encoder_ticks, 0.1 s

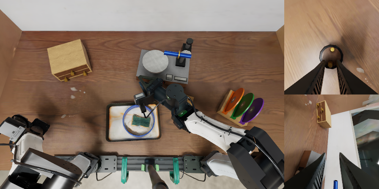R joints 37 89 35 43 -11 -82, 339 41 191, 67 72 -20, 26 3 97, 33. L joints 60 79 33 -11 1 1, 152 523 58, 28 46 -84, 86 -50 1, 28. Camera 64 35 786, 34 0 -94, 0 -100 0
2470,3066,2451,2535,1926,1114,33,2734,2947,2421,1919,2064,2060,28

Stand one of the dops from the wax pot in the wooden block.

2470,3066,2451,2535,1926,1114,36,2734,2947,2421,1919,2064,2059,29
